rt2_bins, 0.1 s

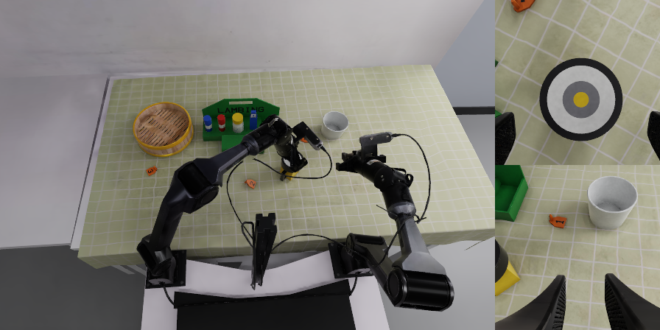R 267 -292 189, 73 12 -67, 16 -99 0, 28. L 303 -117 139, 17 -30 -94, -87 -49 0, 97. Camera -196 48 991, 48 -2 -88, -5 -100 0

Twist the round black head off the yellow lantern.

0 128 128 128 128 128 128 181 129 126 121 128 128 128 1
